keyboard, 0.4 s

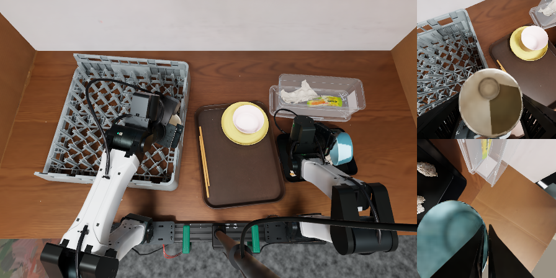R 432 746 296, 89 24 39, -3 -82 56, 7. L -116 686 293, 22 85 49, 91 0 -41, 74. Camera 900, 1 94 35, 100 -1 0

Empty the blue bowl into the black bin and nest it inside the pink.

R> d9 r40 w13 i7 e3 j11 x7 L> x13
